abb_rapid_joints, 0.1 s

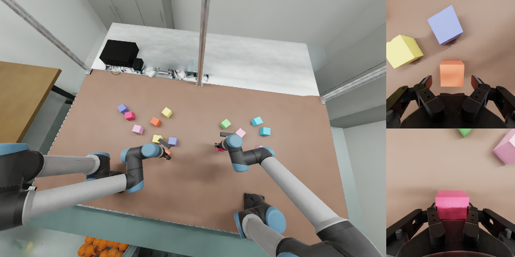R joints -159 -80 124 -133 -90 20, 378 -238 95, 0 0 -100, 3 -100 0, 49. L joints -250 -86 131 -135 -90 -44, 265 194 92, 0 0 -100, -44 -90 0, 85. Camera 250 -34 959, 27 4 -96, 15 -99 0
T_ROB_R: MoveAbsJ [-158.8,-80.2,123.5,-133.4,-90.2,19.5], vmax, fine, tool0;
T_ROB_R: g_MoveTo 49.4;
T_ROB_L: MoveAbsJ [-250.0,-86.1,131.1,-135.0,-90.1,-44.0], vmax, fine, tool0;
T_ROB_L: g_MoveTo 84.8;

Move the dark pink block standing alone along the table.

T_ROB_R: MoveAbsJ [-158.4,-79.3,122.6,-133.4,-90.2,20.3], vmax, fine, tool0;
T_ROB_R: g_MoveTo 9.4;
T_ROB_L: g_MoveTo 84.5;
